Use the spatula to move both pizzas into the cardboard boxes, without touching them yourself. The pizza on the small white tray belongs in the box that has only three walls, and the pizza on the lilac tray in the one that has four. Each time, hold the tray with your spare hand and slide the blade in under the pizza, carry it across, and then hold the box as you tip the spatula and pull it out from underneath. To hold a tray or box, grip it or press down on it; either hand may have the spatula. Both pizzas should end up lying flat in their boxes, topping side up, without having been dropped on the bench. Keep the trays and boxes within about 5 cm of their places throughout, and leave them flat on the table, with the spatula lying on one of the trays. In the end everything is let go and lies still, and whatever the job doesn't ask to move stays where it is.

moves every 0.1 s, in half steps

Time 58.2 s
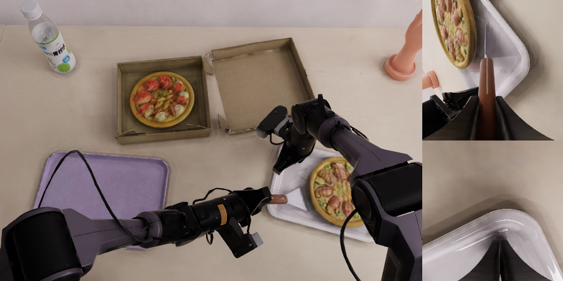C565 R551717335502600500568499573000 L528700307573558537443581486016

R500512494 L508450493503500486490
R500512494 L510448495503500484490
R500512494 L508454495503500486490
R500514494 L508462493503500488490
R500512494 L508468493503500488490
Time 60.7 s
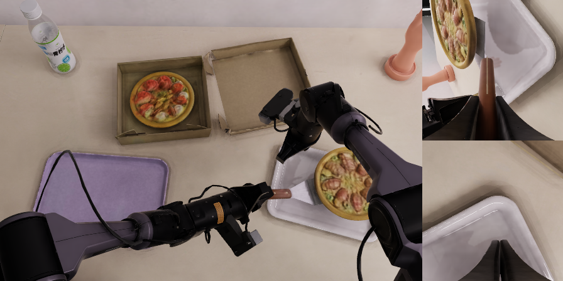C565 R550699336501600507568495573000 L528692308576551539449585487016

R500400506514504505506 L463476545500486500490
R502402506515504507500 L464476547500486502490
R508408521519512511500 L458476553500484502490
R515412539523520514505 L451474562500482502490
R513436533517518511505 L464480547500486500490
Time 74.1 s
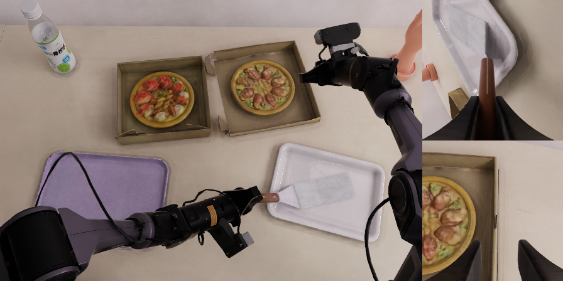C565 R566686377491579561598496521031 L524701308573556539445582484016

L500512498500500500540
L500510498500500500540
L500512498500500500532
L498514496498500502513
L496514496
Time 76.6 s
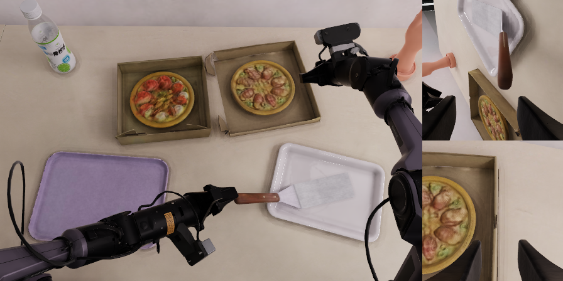C565 R566686377491579560598496521031 L507684303576550541450586487055

L494488504
L494490504
L496490504
L496492506
L496492506
L496492504
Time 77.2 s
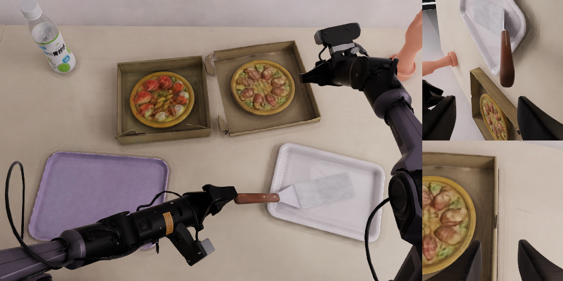C565 R566686377491579560598496521031 L506683303576550541451586488055

L498494502
hold
hold
hold
hold
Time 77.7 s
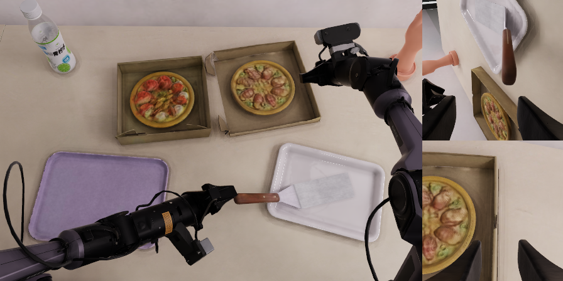C565 R566686377491579560598496521031 L506682303576549542451586488055

hold
hold
hold
hold
hold
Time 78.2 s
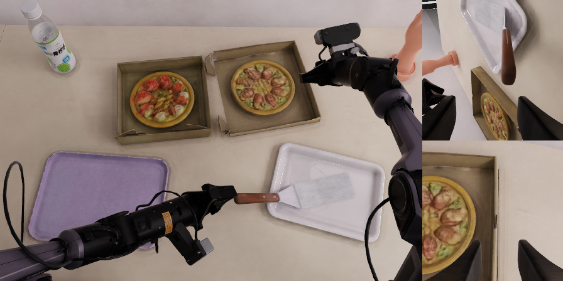C565 R566686377491579560598496521031 L506682303576549542451586488055

hold
hold
hold
hold
hold
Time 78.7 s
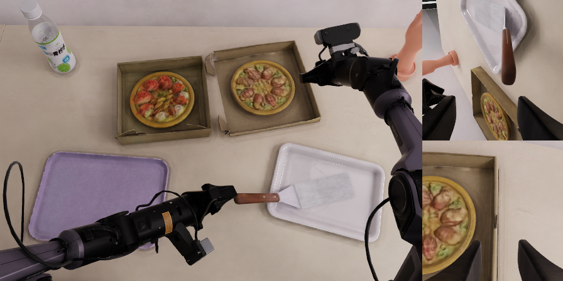C565 R566686377491579560598496521031 L506682303576549542451586488055

done
